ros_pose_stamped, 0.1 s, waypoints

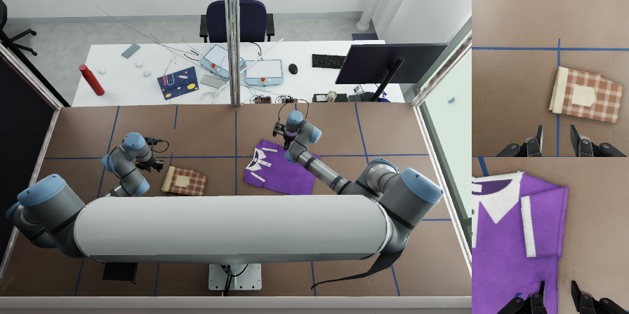R 656 -318 24, 0 1 -100, 95 -32 0, 44. L 424 416 218, 0 0 -100, -1 -100 0, 44. Camera -163 -26 1544, 44 1 -90, -1 -100 -2
right_pose: {position: {x: 0.6557, y: -0.3180, z: 0.0240}, orientation: {x: -0.811, y: -0.585, z: -0.002, w: 0.001}}
right_gripper: {position: 0.0435}
left_pose: {position: {x: 0.4240, y: 0.4163, z: 0.2176}, orientation: {x: 1.000, y: -0.005, z: -0.001, w: 0.002}}
left_gripper: {position: 0.0441}

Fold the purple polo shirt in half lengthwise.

right_pose: {position: {x: 0.6543, y: -0.3156, z: 0.0177}, orientation: {x: -0.811, y: -0.586, z: -0.004, w: -0.004}}
right_gripper: {position: 0.0441}
left_pose: {position: {x: 0.4240, y: 0.4164, z: 0.2180}, orientation: {x: 1.000, y: -0.005, z: 0.000, w: -0.003}}
left_gripper: {position: 0.0438}
